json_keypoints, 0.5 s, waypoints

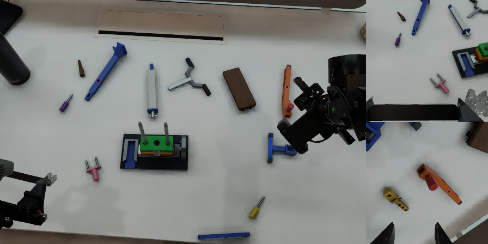R 490 -270 122, 43 1 -90, 67 67 32, 37. L 287 286 210, 80 -14 -58, -18 -98 0, 76. Camera 149 0 765, 42 2 -91, 5 -100 0
{"right": {"points": [438.6, -271.1, 230.8, 470.9, -289.3, 113.2, 508.7, -251.0, 131.3]}, "left": {"points": [190.3, 302.9, 279.3, 278.4, 238.5, 210.1, 295.2, 333.0, 210.2]}}

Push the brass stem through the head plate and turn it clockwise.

{"right": {"points": [446.3, -297.0, 169.4, 484.7, -344.2, 62.2, 505.9, -292.7, 61.7]}, "left": {"points": [190.3, 303.2, 278.2, 281.9, 259.2, 208.7, 291.4, 313.5, 208.8]}}
